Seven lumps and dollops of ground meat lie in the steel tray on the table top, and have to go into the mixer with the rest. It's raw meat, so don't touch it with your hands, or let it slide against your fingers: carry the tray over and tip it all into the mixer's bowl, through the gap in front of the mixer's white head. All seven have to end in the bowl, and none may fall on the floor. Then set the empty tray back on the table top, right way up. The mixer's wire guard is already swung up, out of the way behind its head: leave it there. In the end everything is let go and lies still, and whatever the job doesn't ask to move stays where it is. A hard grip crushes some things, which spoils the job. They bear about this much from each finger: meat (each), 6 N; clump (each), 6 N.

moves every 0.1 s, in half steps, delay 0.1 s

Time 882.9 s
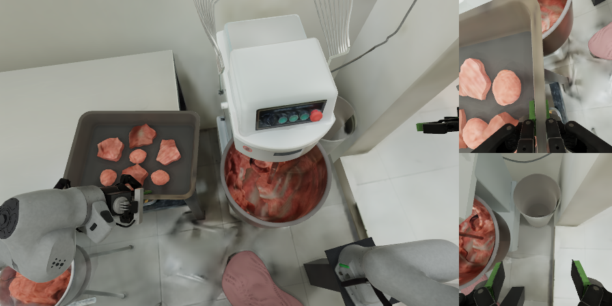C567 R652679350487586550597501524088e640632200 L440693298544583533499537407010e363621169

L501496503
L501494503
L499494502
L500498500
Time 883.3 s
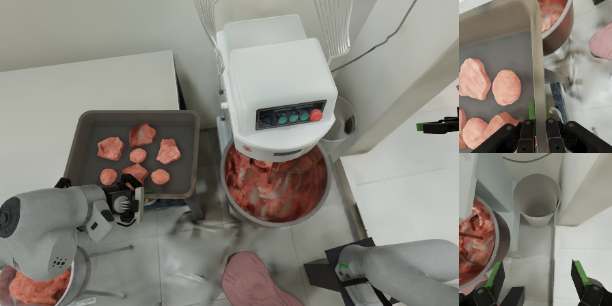C567 R652679350487586550597501524088e640632200 L440693298544583533500537407010e363620170

hold
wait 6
L517496481498504499491
L536492463497508497491
L557488446497512497491
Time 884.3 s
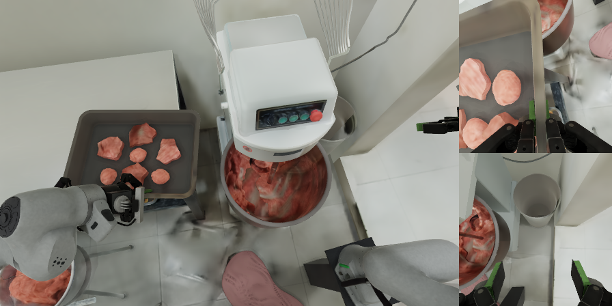C567 R652679350487586550597501524088e640632200 L440693298544584533499537407010e363620170

L574482432498514495491
L583478421497516492491
L569480428496512489491
L566480424497512488491
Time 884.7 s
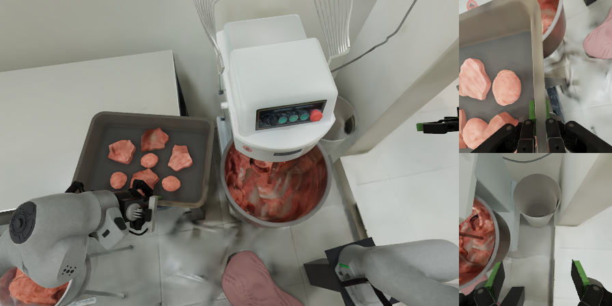C567 R652679350487586550597501524088e640632200 L449692292544585530492537407010e364620170

L565480422495512487491
L571480413495514487491
L562482420495512487491
L566484420495514487491
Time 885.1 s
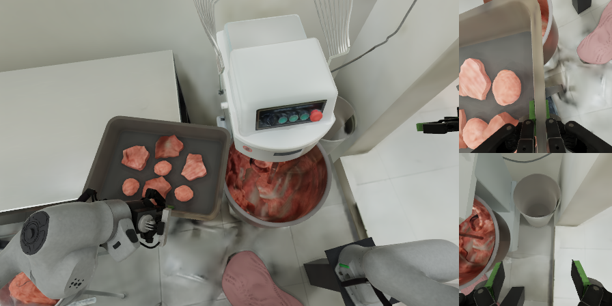C567 R652679350487586550597501524088e640632200 L460690283547585526486536408010e363621170

L566484420493514486491
L572484416493514486491
L561486426493512486491
L564488425493512486491
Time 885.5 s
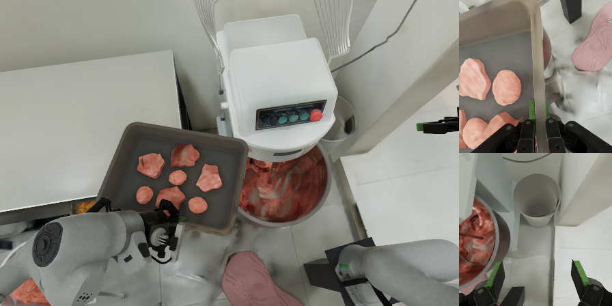C567 R652679350487586550597501524088e640632200 L470689275550584521481535408010e361621171

L565488426491512485491
L573488423491512485491
L561490435493510486491
L567492438492508488491
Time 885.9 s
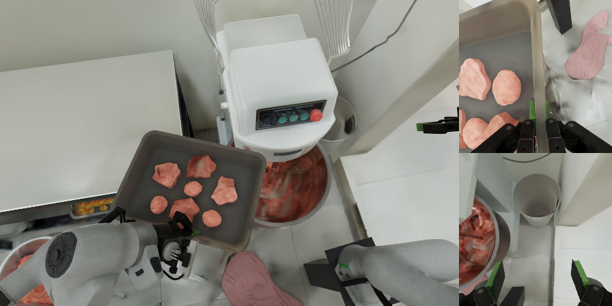C567 R652679350487586550597501524088e640632200 L478688267553583516477533408010e361621173

L572496442491508485491
L582498442491510485491
L571502453492508488491
L576510457490508489491
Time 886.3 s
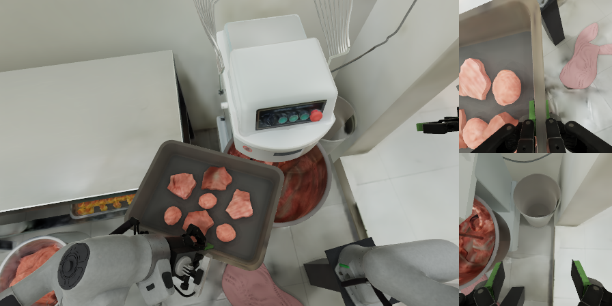C567 R652679350487586550597501524088e640632200 L489687257557581510472531409010e361620177

L581512459490508489491
L591512457488510488491
L580508467490510489491
L583514471490510489491
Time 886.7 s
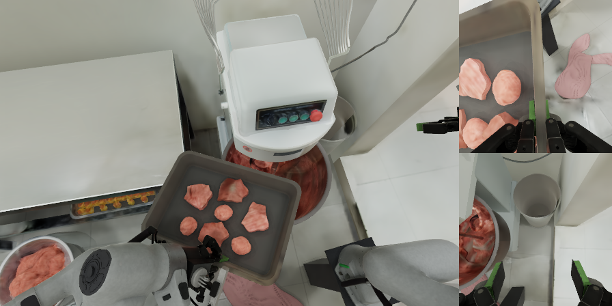C567 R652679350487586550597501524088e640632200 L499690250560580503469527409010e365618182

L583518475488512488491
L587524475486512487491
L573522482487510490491
L580526487487510490491
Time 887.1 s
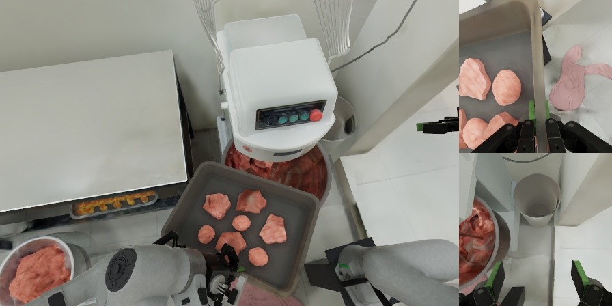C567 R652679350487586550597501524088e640632200 L510693244562578495465522409010e372615189

L585530491483510488491
L593534493482510486491
L578530497486508487491
L581530510485508489491
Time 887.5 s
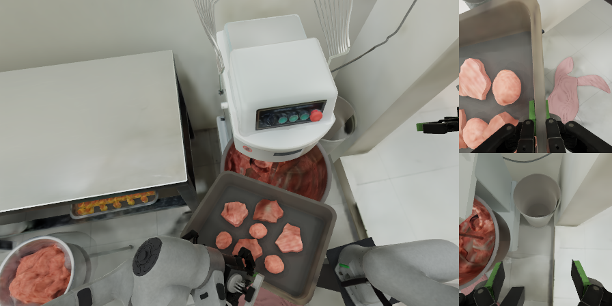C567 R652679350487586550597501524088e640632200 L521698241565574484460515409010e383614195

L585528520481508487491
L593526526477510483491
L579520524480510487491
L578512541480508487491
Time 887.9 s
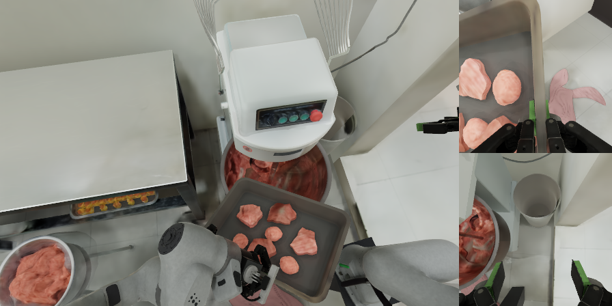C567 R652679350487586550597501524088e640632200 L530702242567570475458509410010e395613199

L577502554477506483491
L580492566472506479491
L565490561479506482491
L560484572479504484491
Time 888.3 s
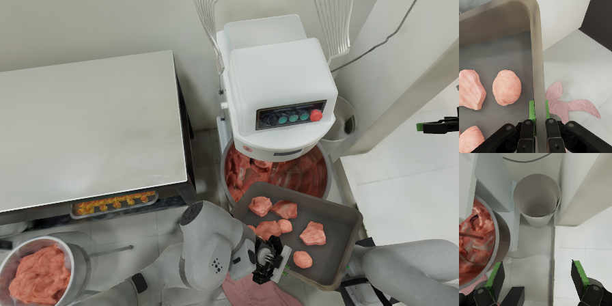C567 R652679350487586550597501524088e640632200 L542705248570561463454499411010e414616201

L559476580477502483491
L560466588473500482490
L548468576478500481490
L548462580477498483490
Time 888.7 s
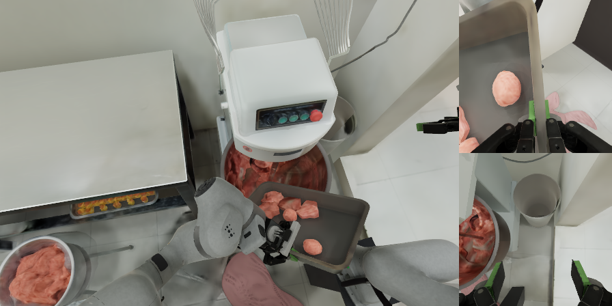C567 R652679350487586550597501524088e640632200 L548703257571555457453492412010e426621204

L549454578475496482490
L551444582471496483490
L543448571473496486490
L552432584466492487490
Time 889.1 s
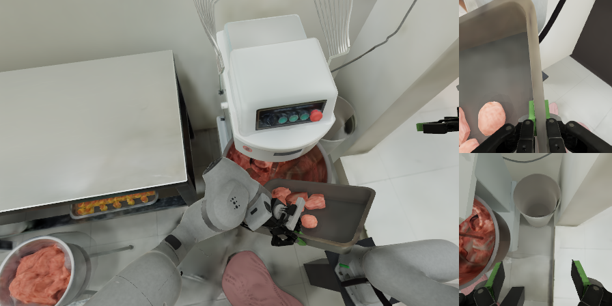C567 R652679350487586550597501524088e640632200 L555699268574546451453484413011e436628212

L564416598455486487490
L570396603448482488490
L572388604446480489490
L565384594445478491490
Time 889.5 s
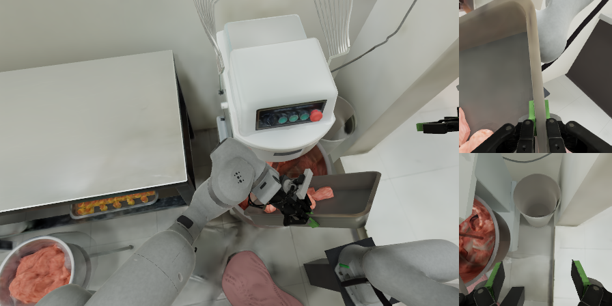C567 R652679350487586550597501524088e640632200 L563690279579535449459469414011e441635219

L557382584443476490490
L542378573443476486490
L530376570443476481490
L512376571444476478490
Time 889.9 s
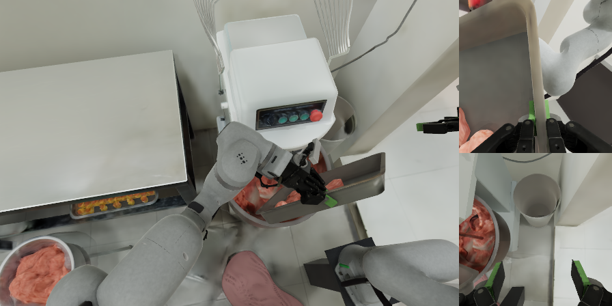C567 R652679350487586550597501524088e640632200 L571676290585522452468449420011e443642227

L500376574444474473490
L481378579447474468490
L467378579449474462490
L447378580451474459490
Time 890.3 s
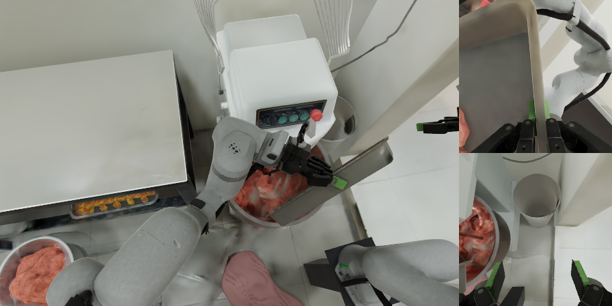C567 R652679350487586550597501524088e640632200 L572660300592499460470434431010e441643231

L430376579452474455490
L413380579454476451491
L399384576453478449491
L389390573455480448491
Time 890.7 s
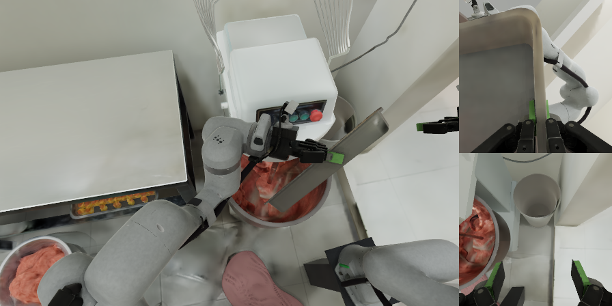C567 R652679350487586550597501524088e640632200 L565645313593475473463429440010e437641233

L381394572457482444491
L383410567462484448491
L388428564466486454491
L400448559469488460491
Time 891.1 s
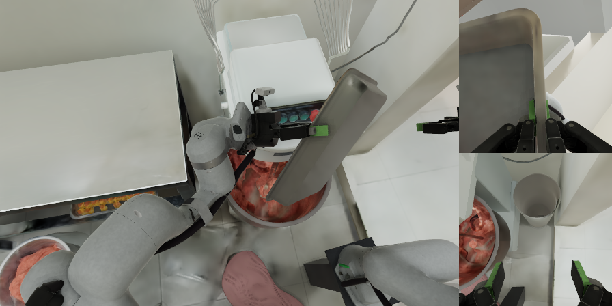C567 R652679350487586550597501524088e640632200 L553631322587453484452430448010e432638234

L422470542474490471491
L433480538476492474491
L439484534477492477491
L440484532477494479491
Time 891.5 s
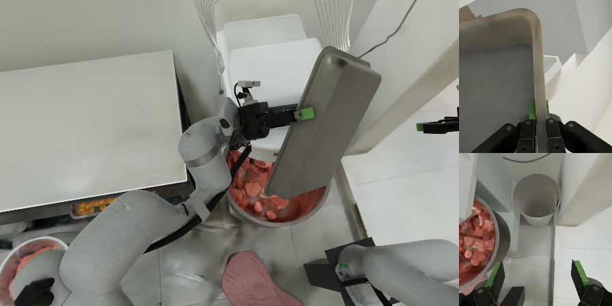C567 R652679350487586550597501524088e640632200 L545624329580441492445433451010e429637235

L441488531478494480491
L442490527479496482491
L446492524481496483491
L448496523480496485491
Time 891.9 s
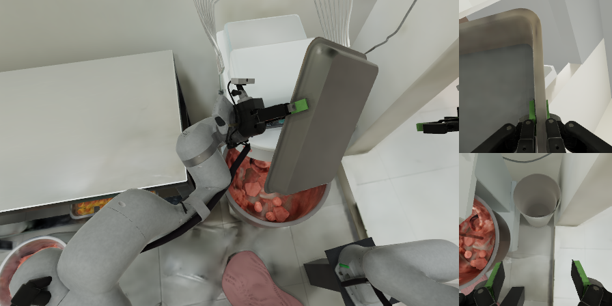C567 R652679350487586550597501524088e640632200 L542622331577437495442434452010e429637235

L451496522480496485491
L454498521482496486491
L454498521483498484491
L457500518484498486491
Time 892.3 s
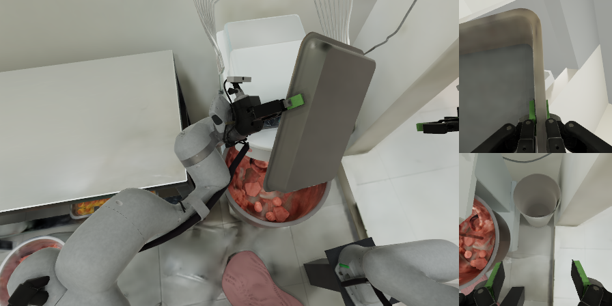C567 R652679350487586550597501524088e640632200 L539621333575434497441434454010e428637235

L460502515486498487491
L464506512485498489491
L465506511485498489491
L467506511487498490491
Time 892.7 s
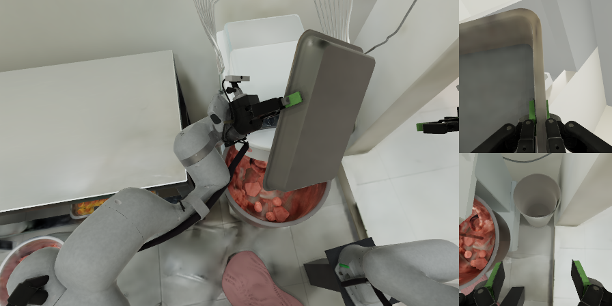C567 R652679350487586550597501524088e640632200 L538620334574433498440435454010e428636236

L465506511487498490491
L470510509488498493491
L480512506491498496491
L489514504494500499491
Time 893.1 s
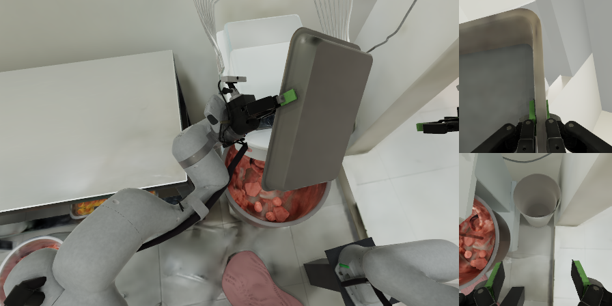C567 R652679350487586550597501524088e640632200 L535619335571430501437436456010e427636235

L497510501
L500506500
hold
hold
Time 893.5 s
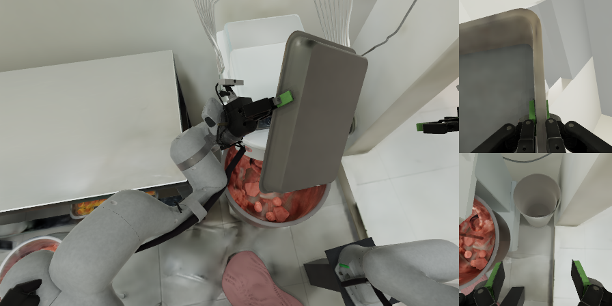C567 R652679350487586550597501524088e640632200 L534621335571430503437435458010e426635234

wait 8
L495496481507500505491
L490494458512502507491
L482492431520504513491
L476494406527504518491
L468498394530502522491
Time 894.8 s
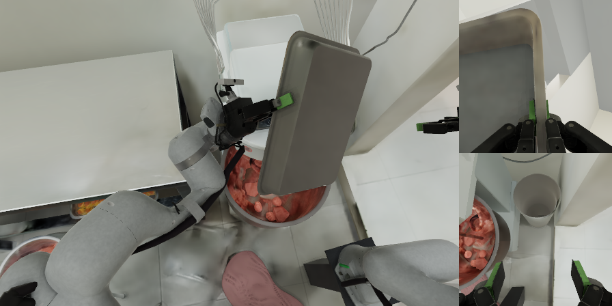C567 R652679350487586550597501524088e640632200 L533618331572430498437436456010e425633233

L470504415522500519491
L469508412522500519491
L469510407526500520491
L467512396532500523491
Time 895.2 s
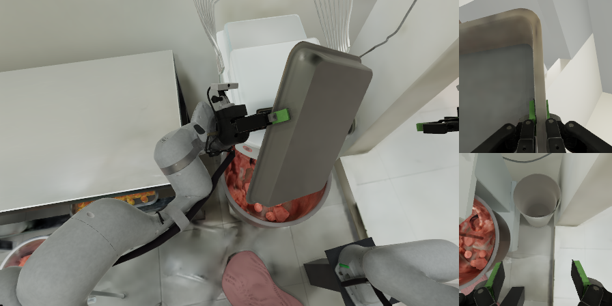C567 R652679350487586550597501524088e640632200 L529616318577437488441437450010e419626226

L471512417527500518491
L467512416527498518491
L463512410531498518491
L463516405535500520491
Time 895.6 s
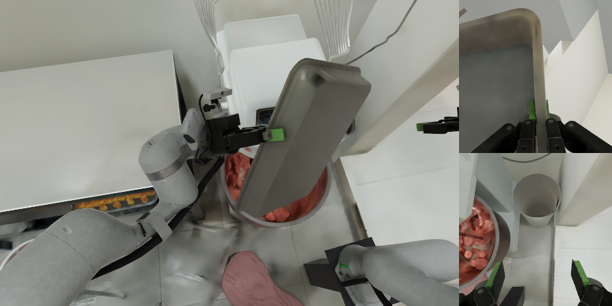C567 R652679350487586550597501524088e640632200 L526615308581444480444439444010e414622220

L454514401538500523491
L448514400540498524491
L450514415537496521491
L441520421539494521491
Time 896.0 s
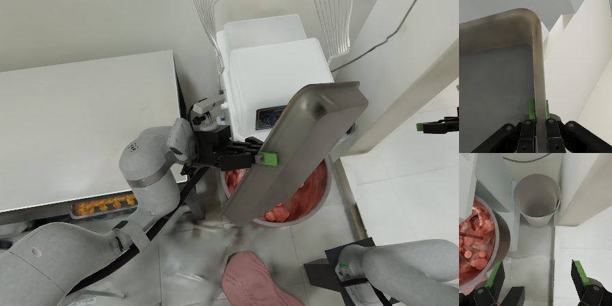C567 R652679350487586550597501524088e640632200 L521614295585456470448444435010e407617213

L435526425543492526491
L447528446536492522491
L435532454538488523491
L426536459542488523491
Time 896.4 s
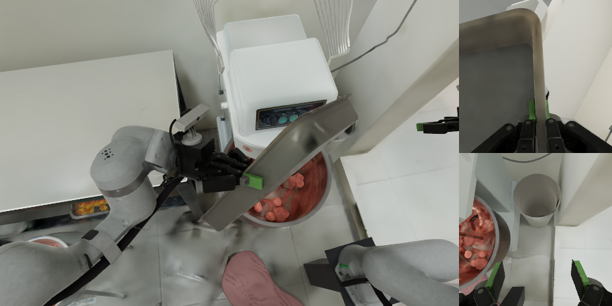C567 R652679350487586550597501524088e640632200 L513615283589472463454452425010e399614203

L414548467549486528491
L402550474551484529491
L423540486539484521491
L424542495537484521491
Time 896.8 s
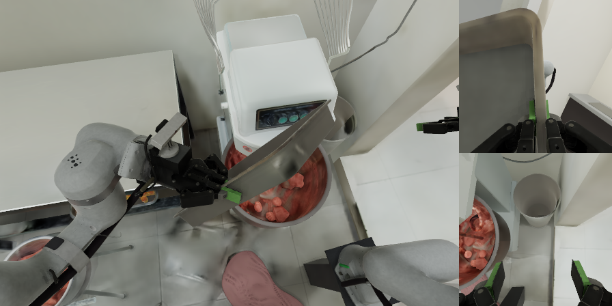C567 R652679350487586550597501524088e640632200 L502620279593492463463463415010e392613195

L421552500538484523491
L432552505535486520491
L424554514536486522491
L418556518538484523491
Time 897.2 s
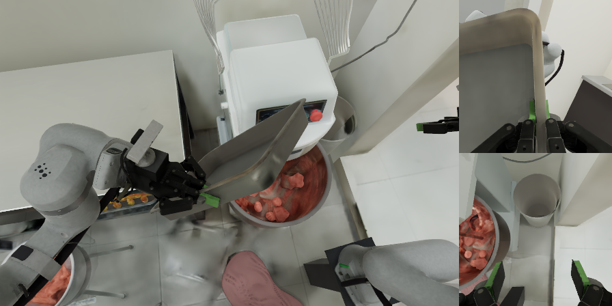C567 R652679350487586550597501524088e640632200 L494624279594504467470470409010e388613189

L420556522536484522491
L417558525536484522491
L414562526536484522491
L411566528535484524491
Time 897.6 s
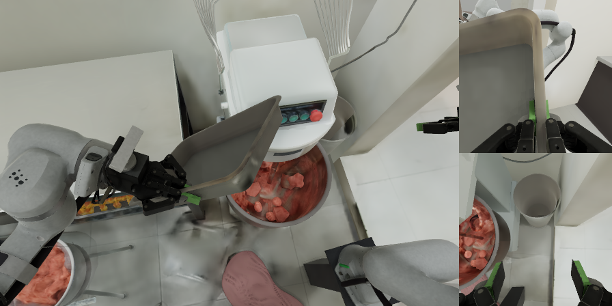C567 R652679350487586550597501524088e640632200 L484631281595518474478480405010e385613184

L410570530535484524491
L410572530533484525491
L411572533533484525491
L429554528529488519491
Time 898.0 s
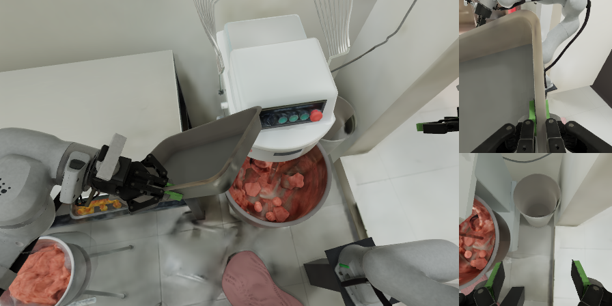C567 R652679350487586550597501524088e640632200 L473640285593532483486489402010e384613180

L429556528527488518491
L428560529528488521491
L419568534529488524491
L431556528526490520491
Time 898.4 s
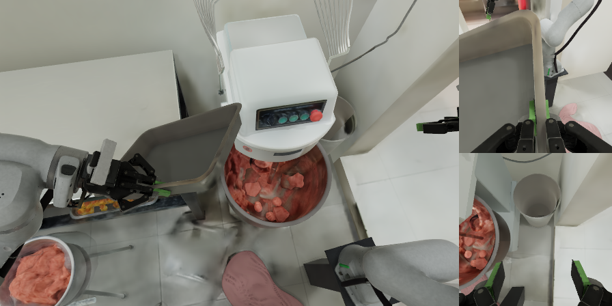C567 R652679350487586550597501524088e640632200 L463649290590543493493497400010e383614177

L431556528526490520491
L427560531528488521491
L421568535529488524491
L431556527526490520491
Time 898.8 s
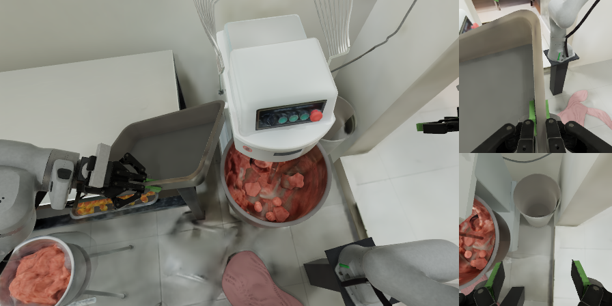C567 R652679350487586550597501524088e640632200 L457657294587549500498503400010e383614175

L431556527525490522491
L430558530524490524491
L426566535527490527491
L437552529524492524491
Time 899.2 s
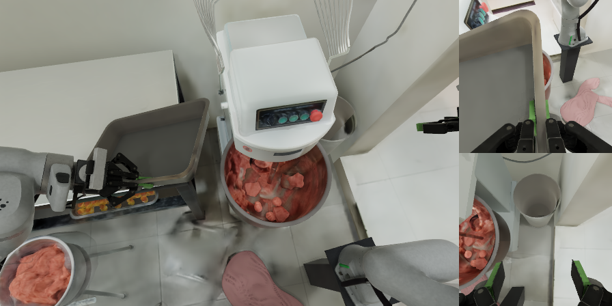C567 R652679350487586550597501524088e640632200 L448667299582557509504510401010e383614174

L436556531524492524491
L435558535526492525491
L428566540527492527491
L438554532524494526491
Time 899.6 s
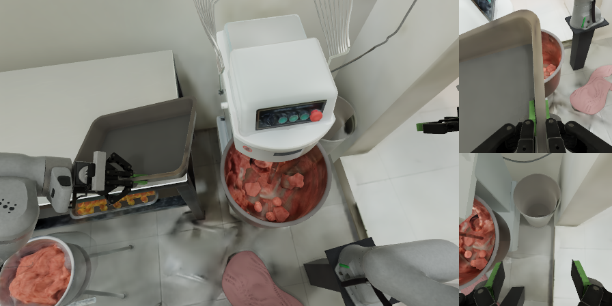C567 R652679350487586550597501524088e640632200 L442674303577561517508516402010e384614174

L437558533524496526491
L437562538525496528491
L431572546526494531491
L441562540521496527491
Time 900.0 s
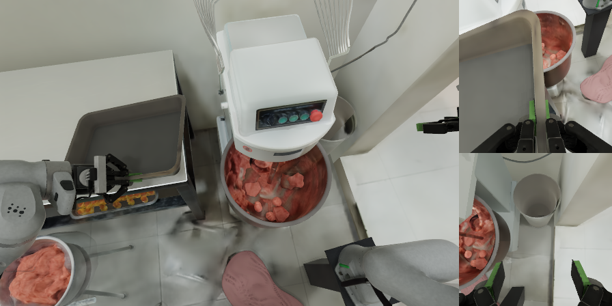C567 R652679350487586550597501524088e640632200 L435682307571566525512524404010e384614174

L442566542519496526491
L441570544520498529491
L440576548520498529491
L443578545518498528491
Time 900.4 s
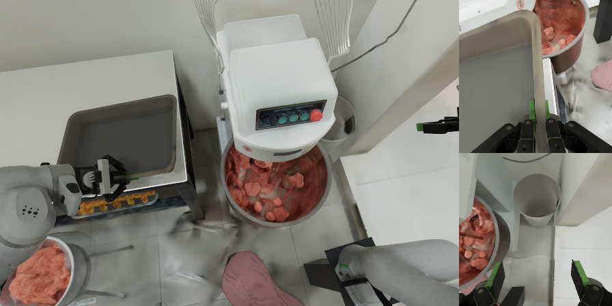C567 R652679350487586550597501524088e640632200 L428693312563570533515531406010e386614177

L450574539517500525491
L459562534517500521491
L470542528515502515491
L478532525514502513491
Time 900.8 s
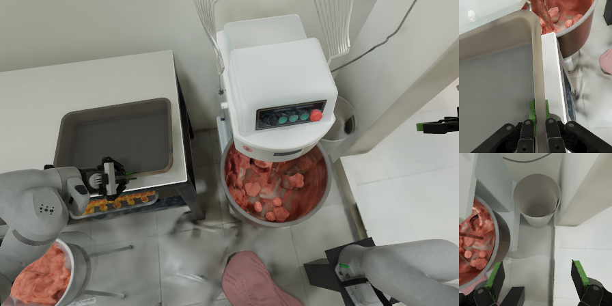C567 R652679350487586550597501524088e640632200 L423704316557574536515534407010e387613182

L481524522515504511491
L485522520513504510491
L487524519511504509491
L488524517511504509491
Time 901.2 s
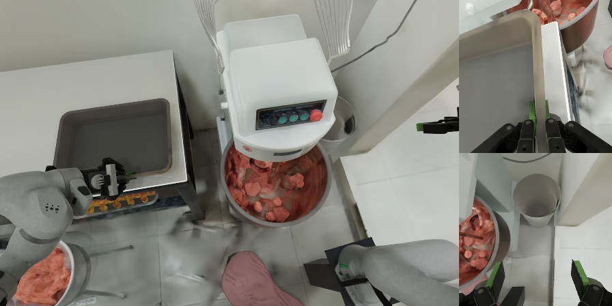C567 R652679350487586550597501524088e640632200 L421707317555574538514536408010e387613184

L491520516509504509491
L493522512509504509491
L493524512508504506491
L493526510508502506491
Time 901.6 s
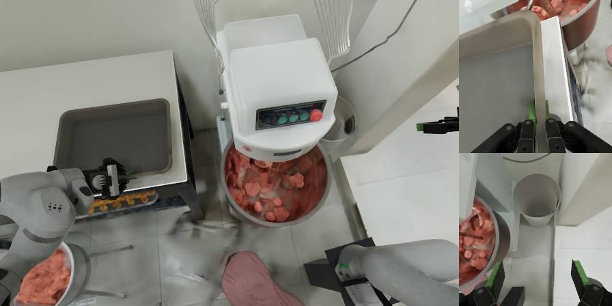C567 R652679350487586550597501524088e640632200 L421709318555574539514538408010e388613185

L491522509506504507491
L492520508506504507491
L492516508504502506491
L492514508504502506491
